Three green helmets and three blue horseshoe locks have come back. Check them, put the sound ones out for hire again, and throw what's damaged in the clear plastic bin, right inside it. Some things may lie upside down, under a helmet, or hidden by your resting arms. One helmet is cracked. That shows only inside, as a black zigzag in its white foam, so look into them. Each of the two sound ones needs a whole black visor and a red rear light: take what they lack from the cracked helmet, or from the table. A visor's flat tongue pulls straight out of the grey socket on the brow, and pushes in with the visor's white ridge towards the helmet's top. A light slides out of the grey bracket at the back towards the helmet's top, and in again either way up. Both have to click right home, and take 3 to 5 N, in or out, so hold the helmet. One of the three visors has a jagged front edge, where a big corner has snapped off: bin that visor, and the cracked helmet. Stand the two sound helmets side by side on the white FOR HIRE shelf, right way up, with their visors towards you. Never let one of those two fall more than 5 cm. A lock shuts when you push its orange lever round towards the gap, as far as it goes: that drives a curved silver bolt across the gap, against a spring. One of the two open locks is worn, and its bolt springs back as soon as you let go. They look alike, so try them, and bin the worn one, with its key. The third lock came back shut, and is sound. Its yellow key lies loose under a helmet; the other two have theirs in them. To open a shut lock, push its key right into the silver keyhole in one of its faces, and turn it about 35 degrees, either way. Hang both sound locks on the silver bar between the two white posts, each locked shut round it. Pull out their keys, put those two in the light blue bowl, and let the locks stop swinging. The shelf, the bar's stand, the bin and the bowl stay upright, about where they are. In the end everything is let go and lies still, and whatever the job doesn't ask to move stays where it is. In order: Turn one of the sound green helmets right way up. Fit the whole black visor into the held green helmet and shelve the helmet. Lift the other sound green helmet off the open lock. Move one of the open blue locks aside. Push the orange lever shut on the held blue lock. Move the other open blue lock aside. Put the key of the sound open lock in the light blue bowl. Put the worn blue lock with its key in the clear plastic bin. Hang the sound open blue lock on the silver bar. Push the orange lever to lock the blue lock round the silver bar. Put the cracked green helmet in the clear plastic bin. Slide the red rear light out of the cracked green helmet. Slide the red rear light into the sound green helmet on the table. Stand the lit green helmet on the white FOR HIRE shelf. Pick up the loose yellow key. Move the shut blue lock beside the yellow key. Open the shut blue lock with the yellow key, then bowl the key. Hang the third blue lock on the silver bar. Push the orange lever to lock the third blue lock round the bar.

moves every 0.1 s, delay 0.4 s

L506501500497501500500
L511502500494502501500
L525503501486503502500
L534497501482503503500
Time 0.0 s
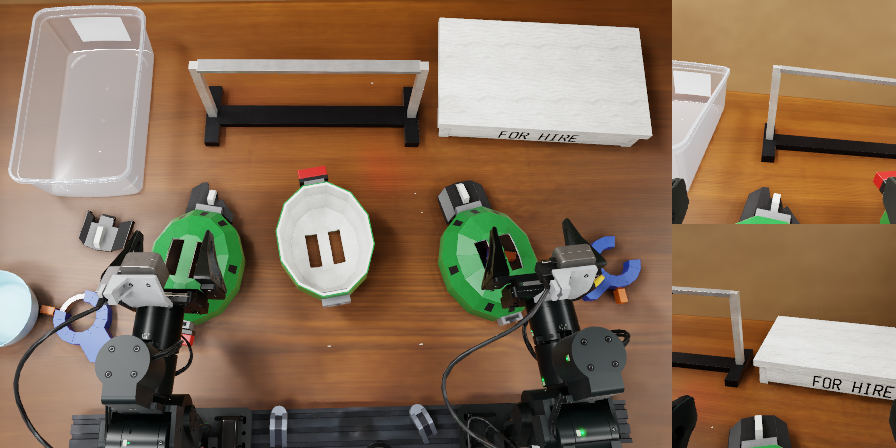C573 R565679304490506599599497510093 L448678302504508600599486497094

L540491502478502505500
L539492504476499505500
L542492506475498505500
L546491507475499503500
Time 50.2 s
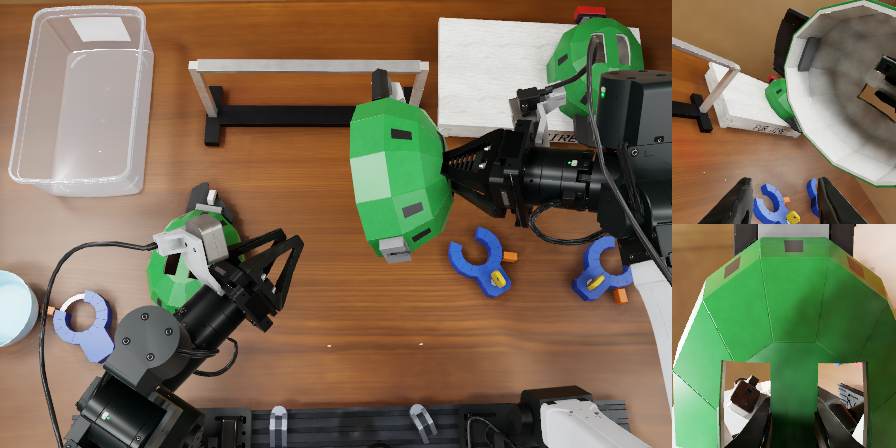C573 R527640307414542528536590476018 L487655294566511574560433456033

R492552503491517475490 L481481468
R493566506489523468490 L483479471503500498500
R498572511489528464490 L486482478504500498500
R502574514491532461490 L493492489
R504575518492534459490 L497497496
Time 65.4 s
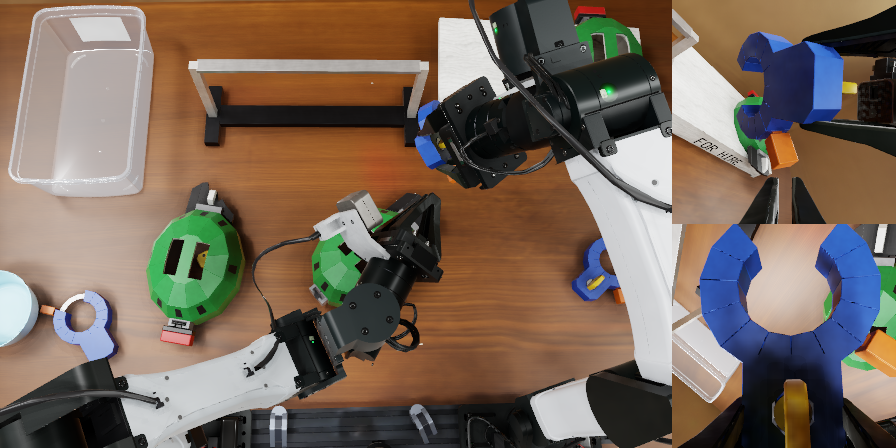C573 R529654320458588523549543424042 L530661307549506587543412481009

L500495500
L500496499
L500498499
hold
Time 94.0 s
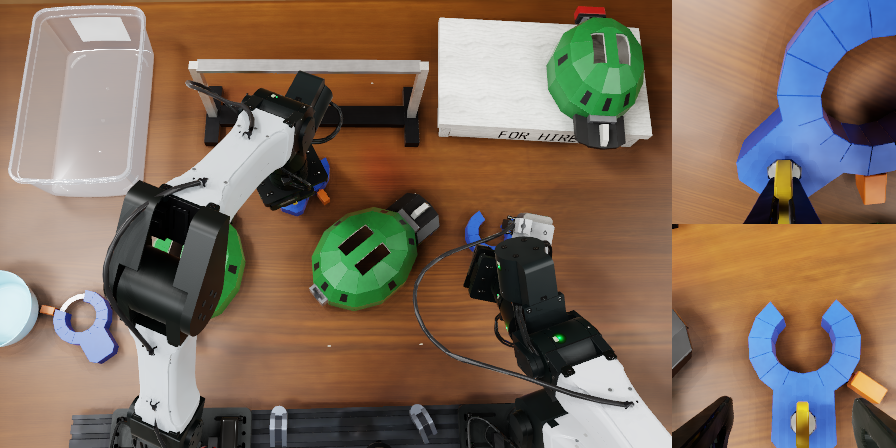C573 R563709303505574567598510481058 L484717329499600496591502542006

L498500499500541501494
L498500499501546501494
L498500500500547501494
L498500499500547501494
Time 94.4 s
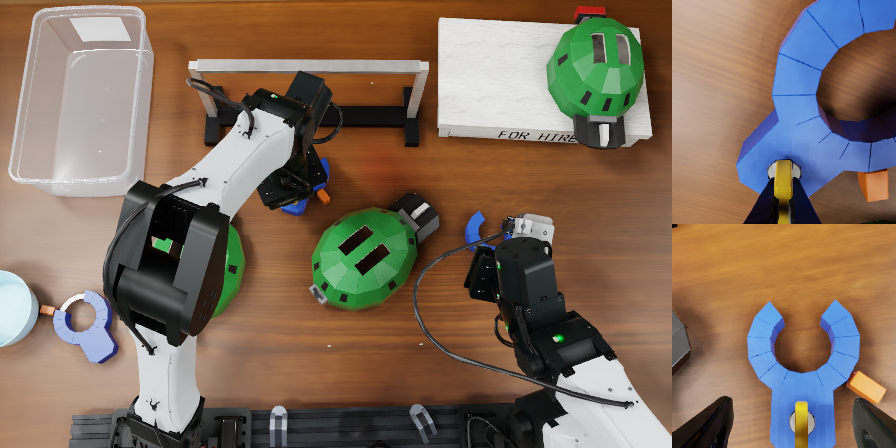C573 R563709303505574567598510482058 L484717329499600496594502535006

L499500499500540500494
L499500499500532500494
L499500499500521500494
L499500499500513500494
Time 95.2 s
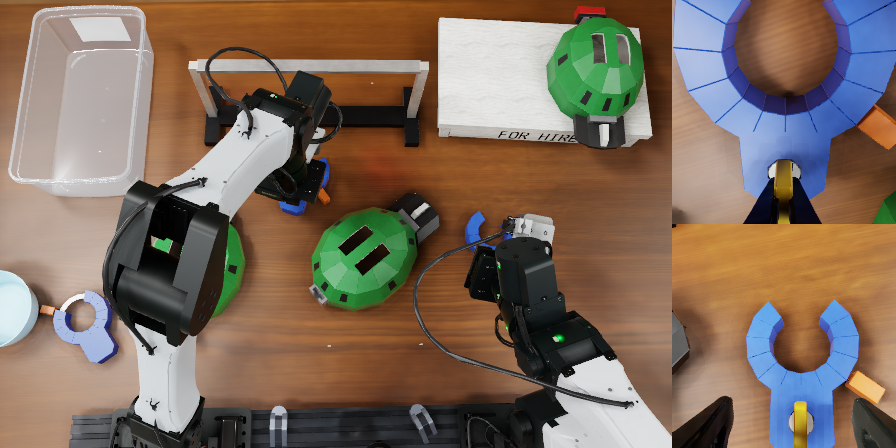C573 R563709303505574567598510481058 L484717329498600497595501469006

hold
hold
L500498499
L500496499499498501494
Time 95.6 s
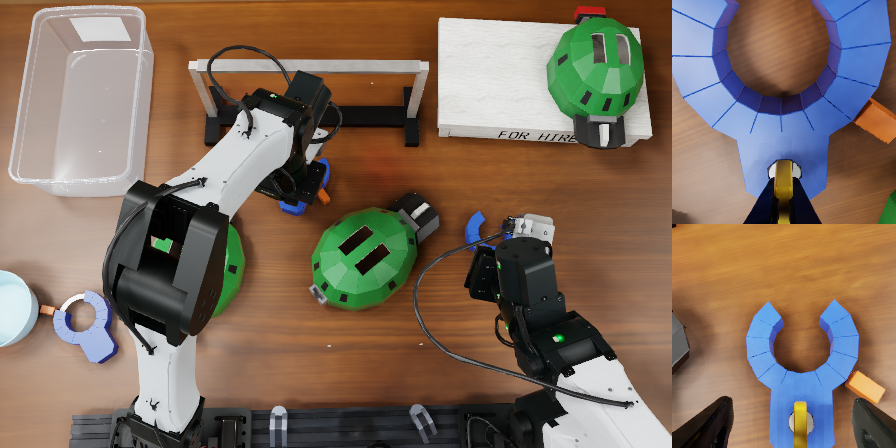C573 R563709303505574567598510481058 L484717329498600497593501463006

L500491500497497501494
L500486501496495502494
L502479505497494501494
L504474510500494500494
L505475510502495499494
L504479509502496499494
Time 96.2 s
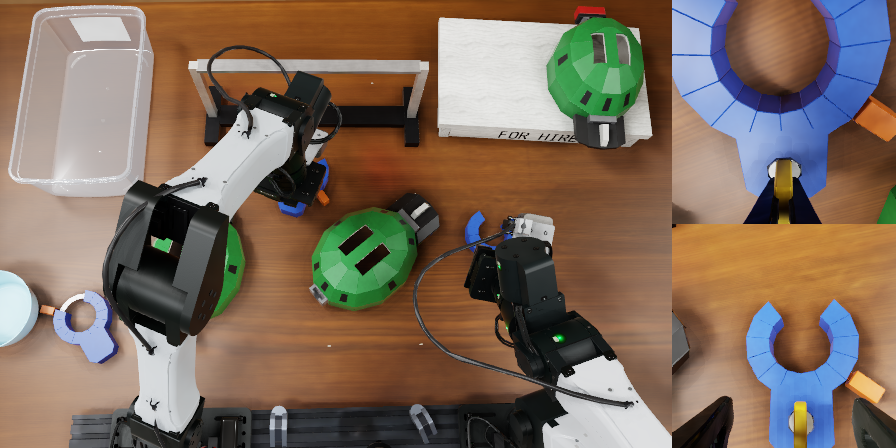C573 R563709303505574567598510481058 L483717328498600496593501463006

L503485507502497499494
L504488508502497499494
L504490507502497499494
L504490507502497499494
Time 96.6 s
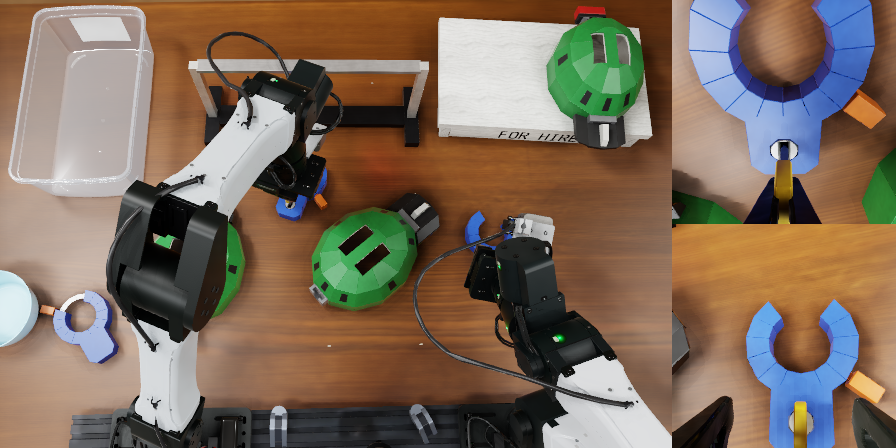C573 R563709303505574567598510481058 L483711328495599491594501465006

L503491507502498499494
L503491507502498499494
L503493505
L502496502
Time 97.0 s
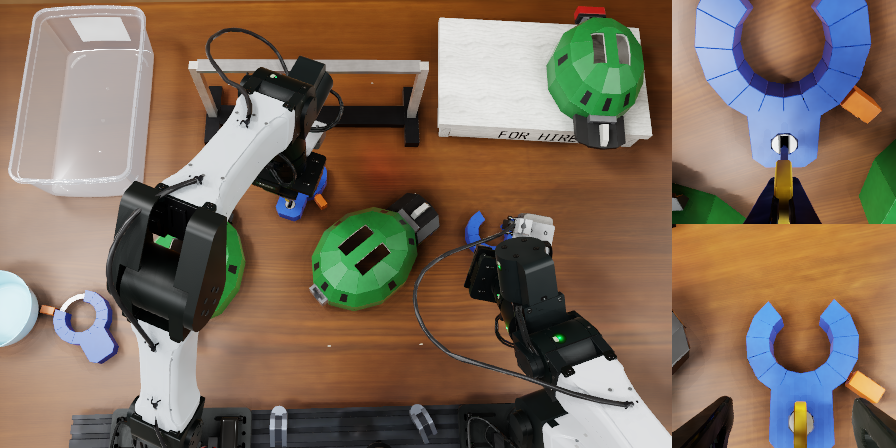C573 R563709303505574567598510481058 L483710328495599491594501466006

hold
hold
hold
hold
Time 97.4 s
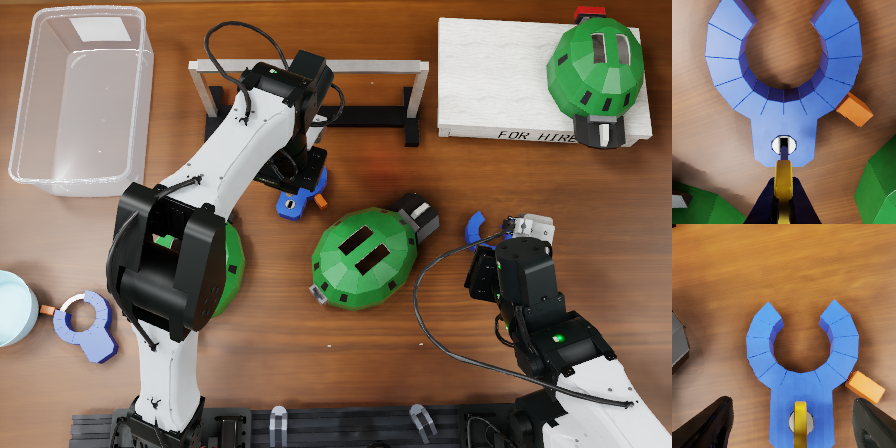C573 R563709303505574567598510481058 L484708330496600493594501467006

hold
L493496499501499500494
L486492497502498500494
L469483493505496499494
L454473487507494499494
L443464485511493498494
L439463485514493498494
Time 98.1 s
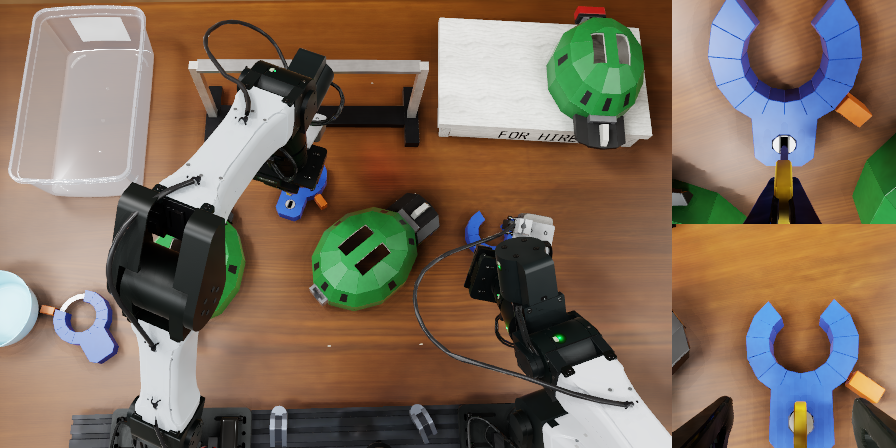C573 R563709303505574567598510481058 L483708330496600493595501468006

L436471480513493499494
L436479477512494499494
L436486474512494500494
L437490472512495500494
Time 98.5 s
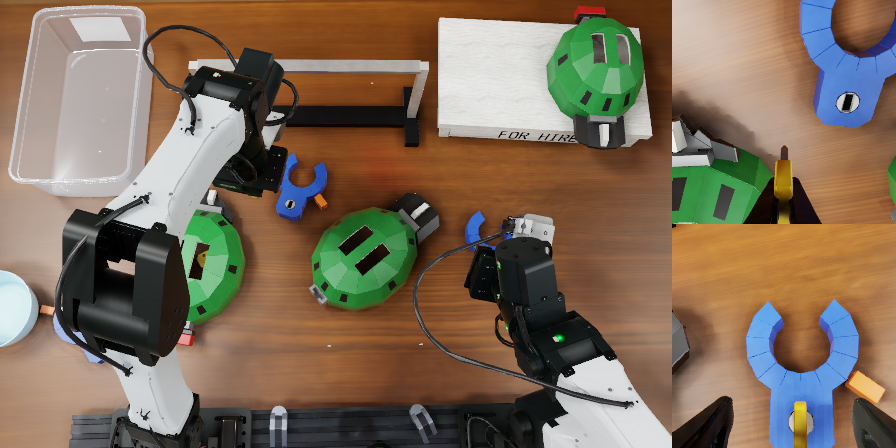C573 R563709303505574567598510481058 L468701326499600497598501479006

L439495470511496499494
L441499469511496499494
L444503468511497498494
L446506468512498498494
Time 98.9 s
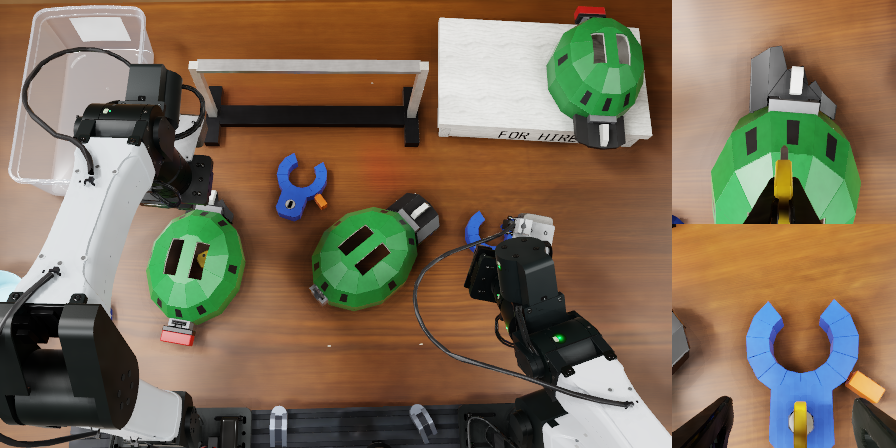C573 R563709303505574567598510481058 L445694320499599511600502493006

L448508468512498498494
L450510468512499498494
L452511469513500498494
L452512471513500498494
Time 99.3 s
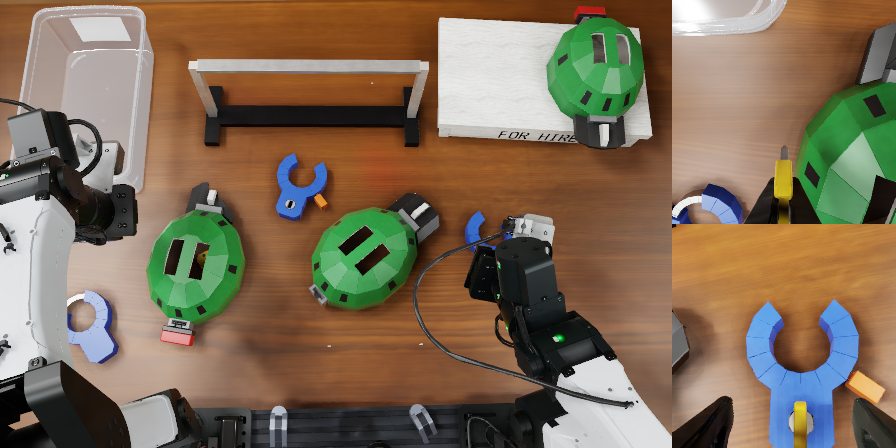C573 R563709303505574567598510481058 L421693311497598522600501508006

L453513472513501498494
L454516473513501498494
L456518476513501498494
L457515479513501499494
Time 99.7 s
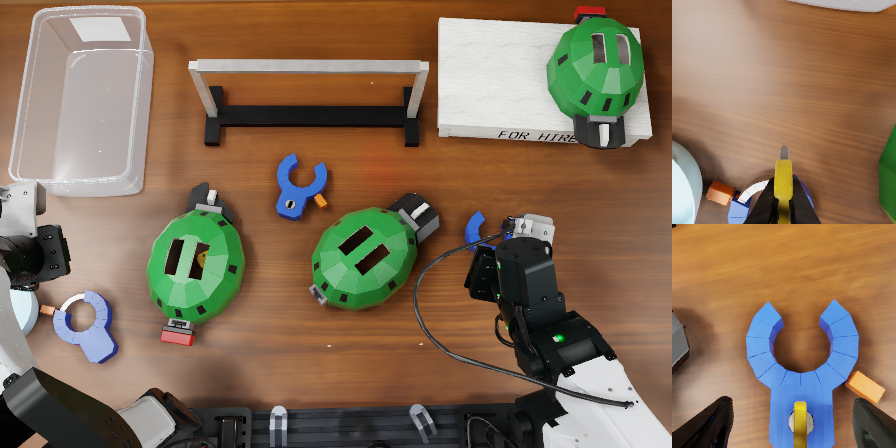C573 R563709303505574567598510481058 L399696299495595532598498521006

L467517488511502500494
L474517496510503502494
L488522503508504502494
L496526505506504502494
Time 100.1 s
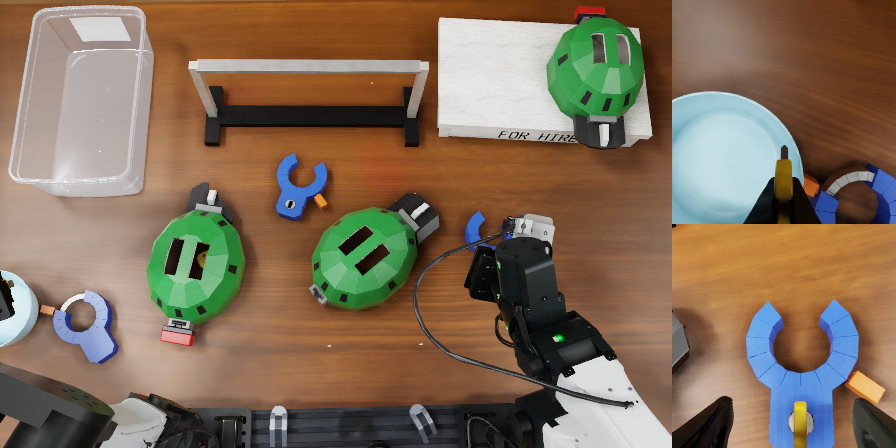C573 R563709303505574567598510481058 L381703287495591541595492530006

L505525504504504500494
L512524501503504498494
L511515501503503498494
L510508501503503499494
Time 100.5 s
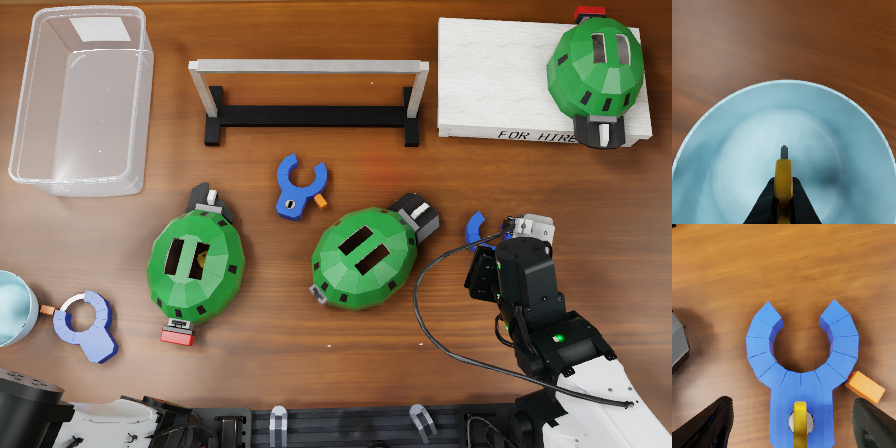C573 R563709303505574567598510481058 L370710285493588547595491531006

L509505501503502499494
L509504500502502499494
L509504500502502499494
L508504500502502499494
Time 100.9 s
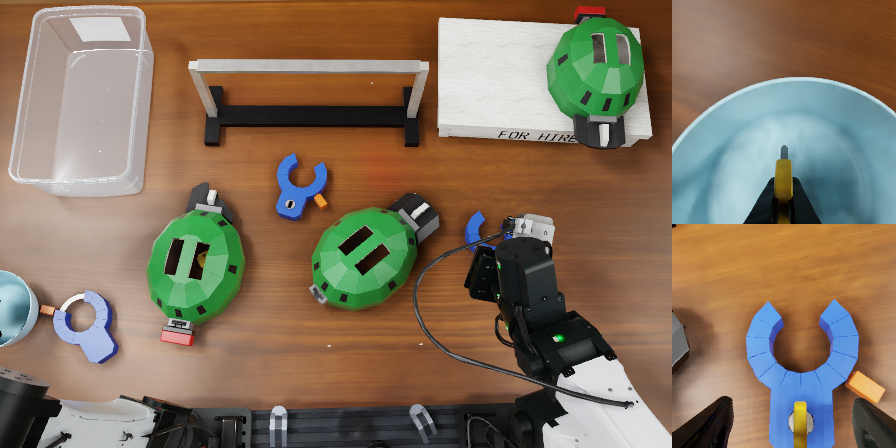C573 R563709303505574567598510481058 L370715285493587548595491530006

L506502501502502499494
L503500501
hold
hold
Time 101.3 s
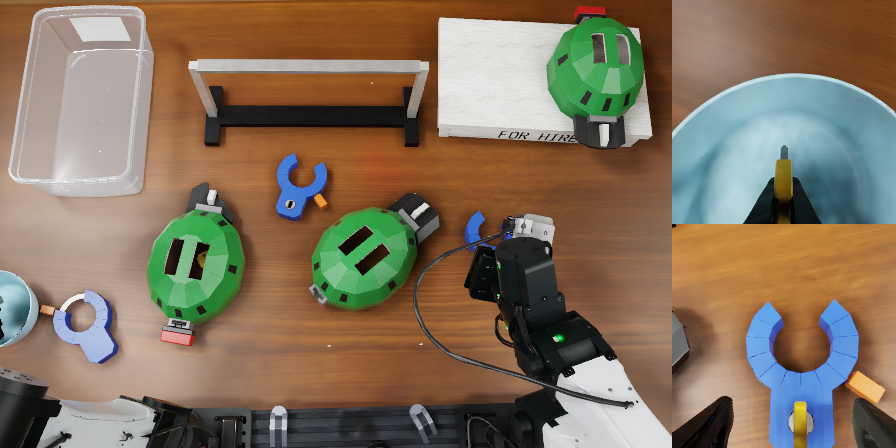C573 R563709303505574567598510481058 L371716285494587548595490529006

hold
hold
hold
R507499504499500499500 L500500500500500501514
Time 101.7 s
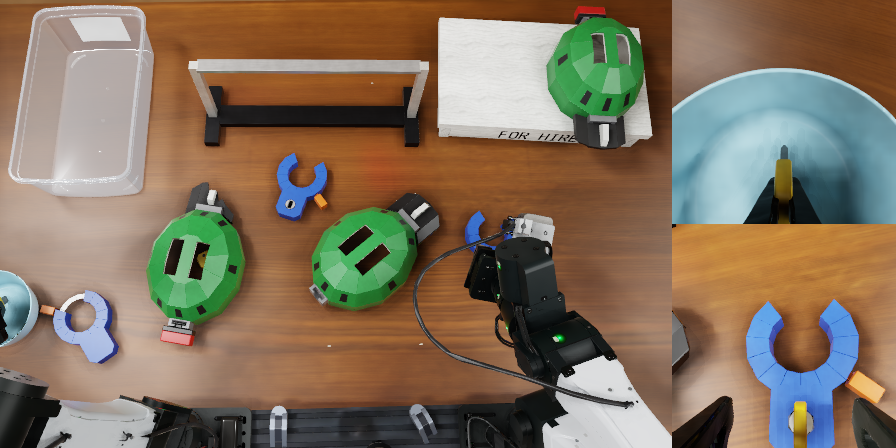C573 R563709303505574567598510481058 L372717285496587550595489528006

R514497508498500499500 L500500500500500501514
R529493517496499499500 L500499500500500500510
R539486526495497500500
R545479536496493501500
R546477539497490502500
R546478539499488502500 L499493501501500502500
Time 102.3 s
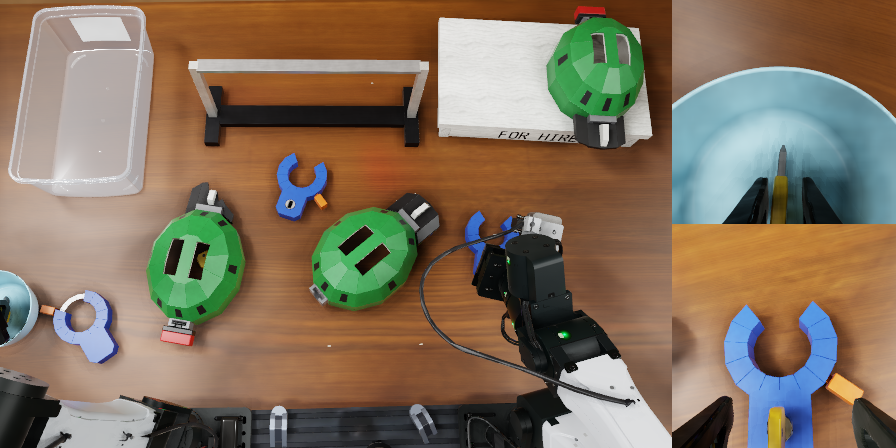C573 R568710303509576564597508477058 L373717285495586550596489528018

R546478540502487503500 L498487503502500503500
R546478540504488503500 L497473506505501507500
R545478539505489503500 L496461509508502510500
R533480533506490502500 L503457510509503510500
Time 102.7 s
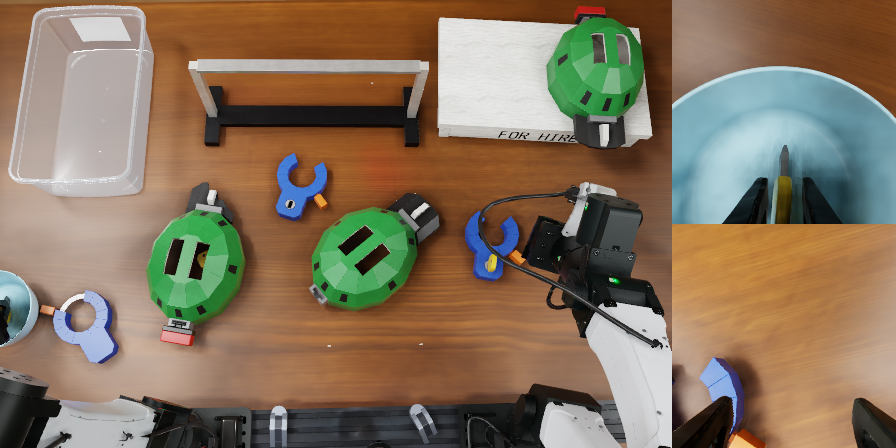C573 R588709311513583555595506470058 L373717285495586550596489527018

R523482527507492501500 L512459511509504508500
R509486518506493501500 L534472511505505501500
R502488513504494501500 L554485510501507495500
R499489510504495501500 L569494512497508491500
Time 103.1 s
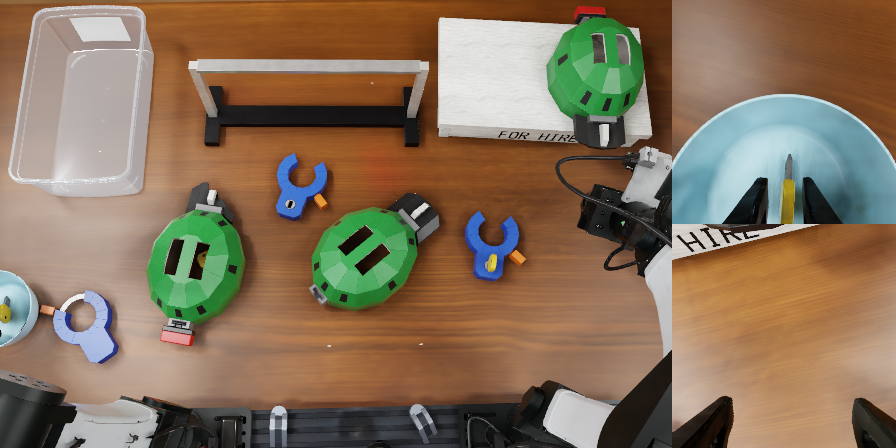C573 R606705321508584554596508473058 L371709287489583554596495526018

R500489510504497501500 L573496512495507490500
R500490509504498501500 L573496512494505490500
R500490509503498501500 L572497509492504491500
R500492507503498500500 L571498508490502491500
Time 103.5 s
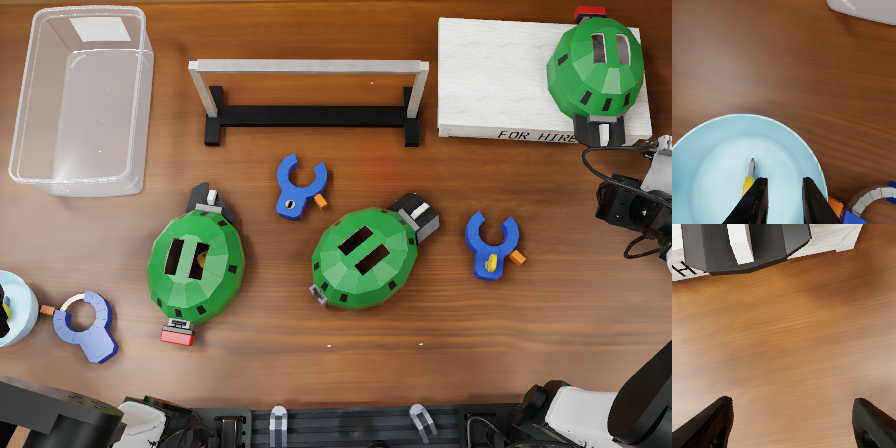C573 R610704324505583556597510478058 L382700289491580559598496521018

R500495505 L570498507489501492500
R499499502 L568498507488499493500
R500499502 L568498506488498494500
L566499505487496495540
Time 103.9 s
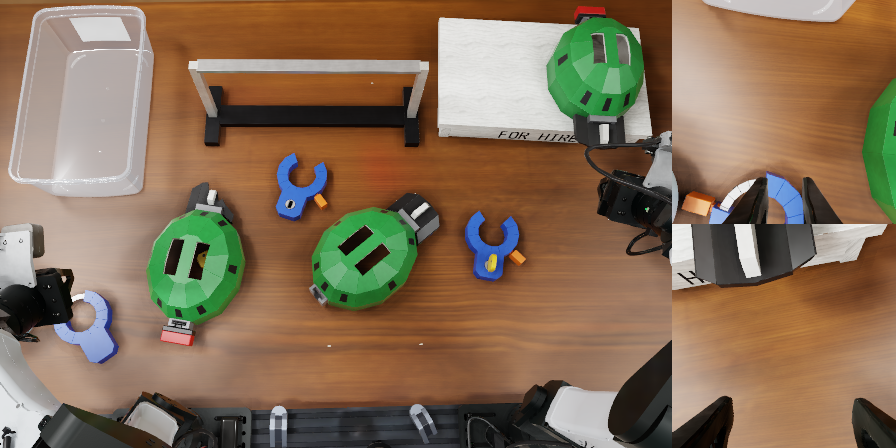C573 R610702326504581558597510479058 L408697293506583555599488508018

L565499504487494496540
L563498505487493498519
L561494508489492500500
L559491513491492502500
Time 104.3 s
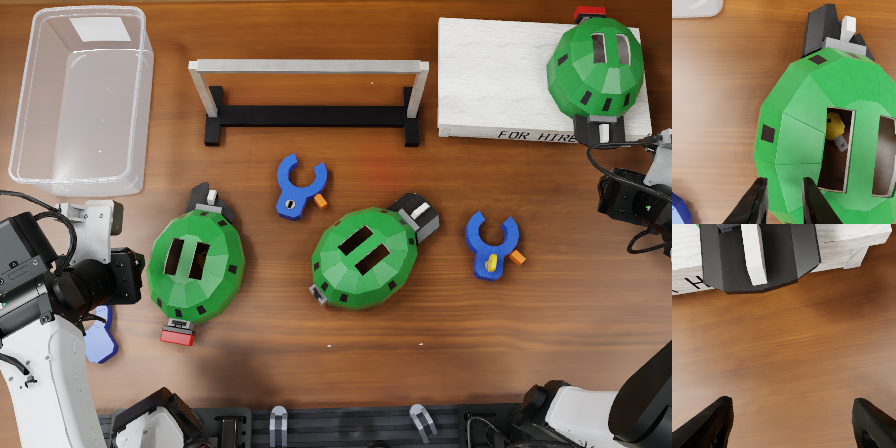C573 R610702326503581559597511480058 L434694298517587547598482498029

L560490515492491503500
L561491516494492503500
L562492517496492504500
L563494516497493504500
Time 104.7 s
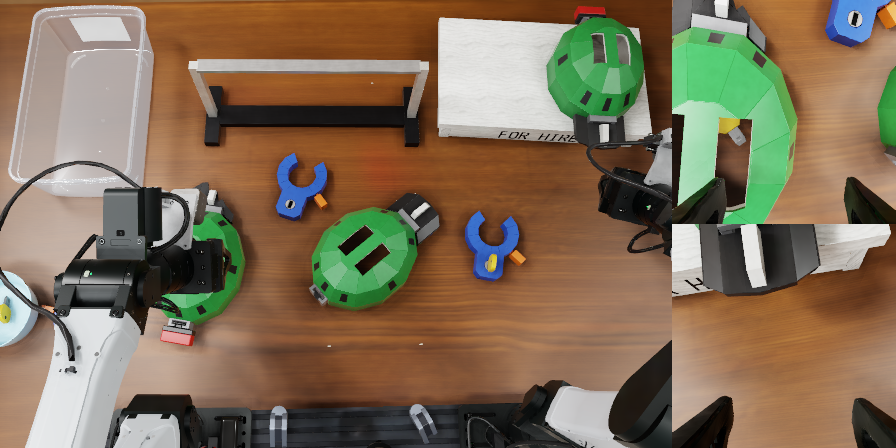C573 R610702326503581559597511480058 L459695299523591533597478493058

L565494516498494505500
L567496515499495505500
L568498513500497505500
L568502511500497505500
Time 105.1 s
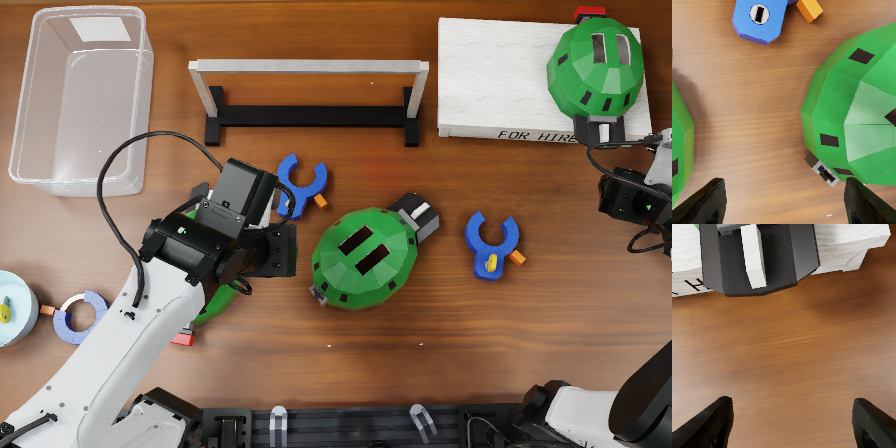C573 R610702327503581559597511480058 L483693301523595523597478492058

L568504509501498505500
L569507508502498505500
L569509506503499505500
L569512504504500505500
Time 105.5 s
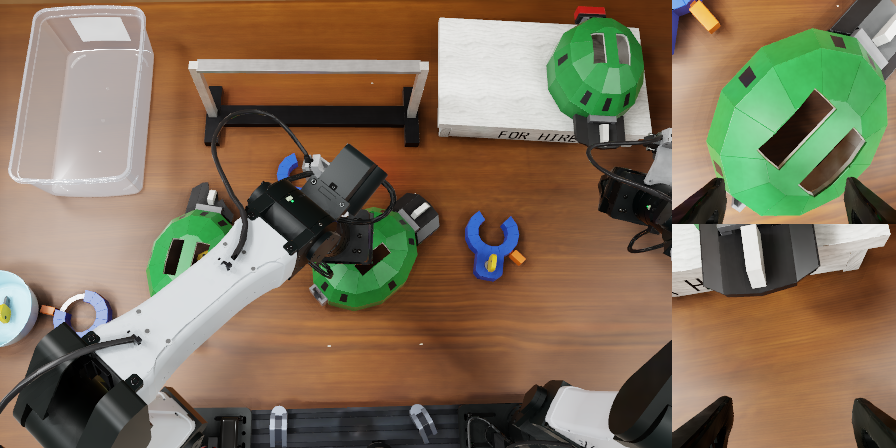C573 R610702327503581559597511480058 L507693304520596518598481490058

L569515502505500505500
L568519499506500505500
L567523497506500504500
L556527497505500504500
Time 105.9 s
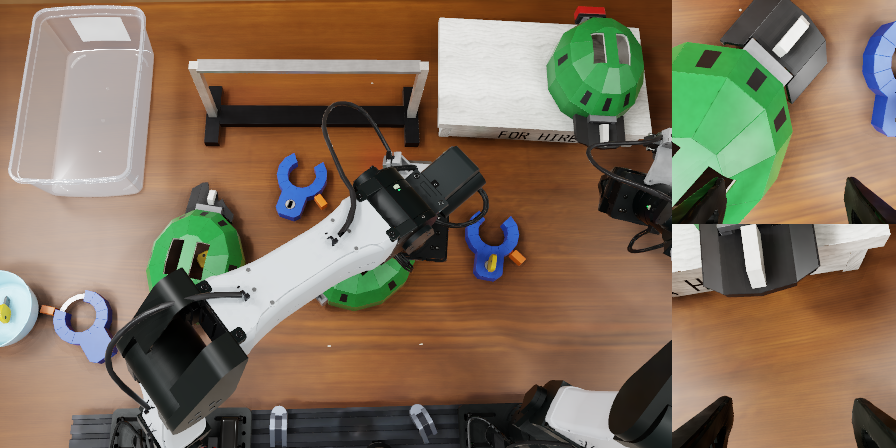C573 R610702327503581559597511480058 L531696305518597516598484487058

L545530497505500505500
L526526499504499506500
L513522500504498506500
L505512501504498504500
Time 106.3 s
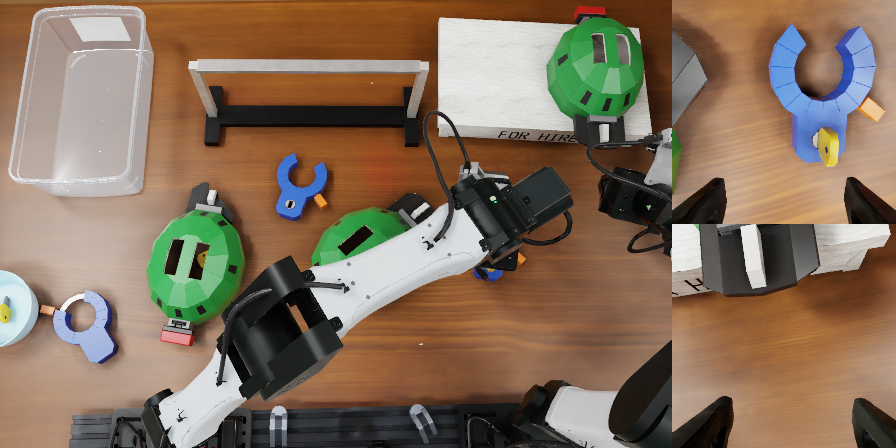C573 R610702327503581559597511480058 L552702304517597517597486482058

L504505502505498503500
L503503501504498502500
L503504501504499502500
L502505500504499503500
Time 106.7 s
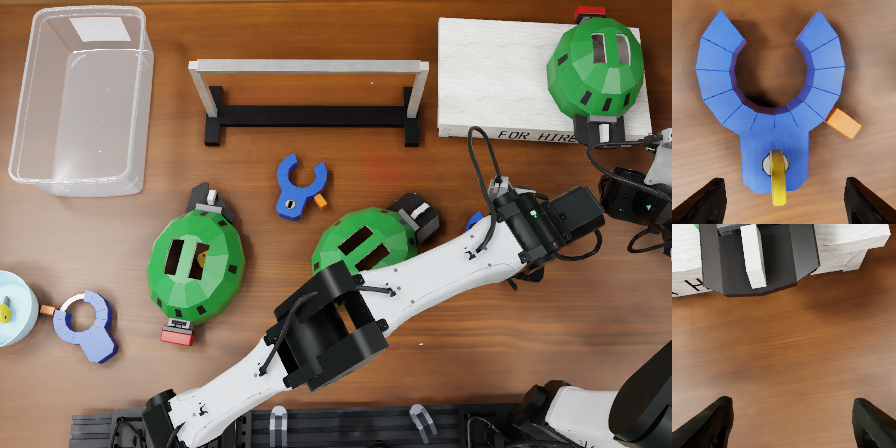C573 R610702327503581559597511480058 L563710302513598516598490481058

L501505499504499503500
L502505500503499503500
L501504500
L500502502
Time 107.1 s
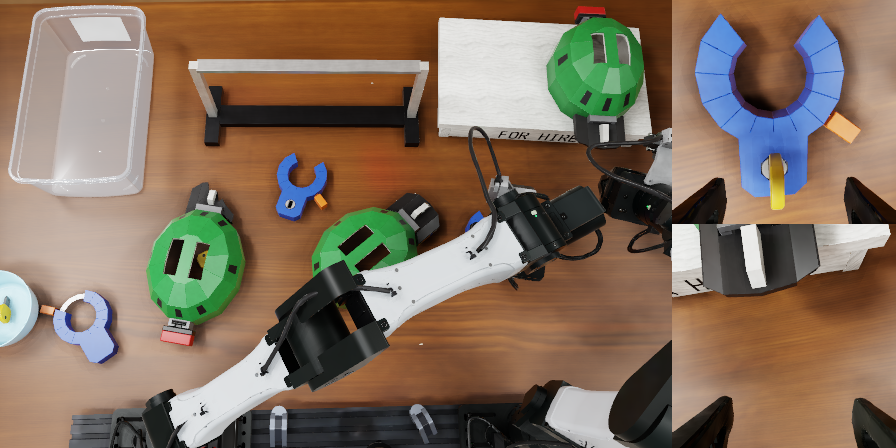C573 R610702327503581559597511480058 L563711302513598517598490481058

hold
hold
hold
hold
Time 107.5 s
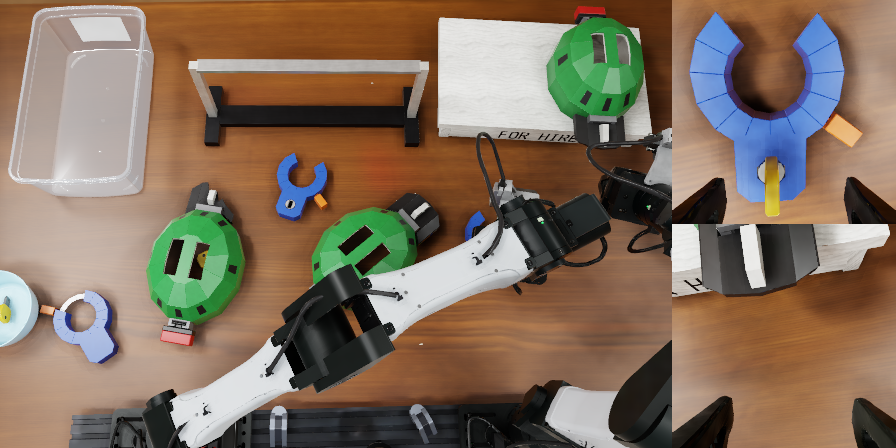C573 R610702327503581559597511480058 L564712302511598519598493481058

hold
hold
hold
L500503499499500501500
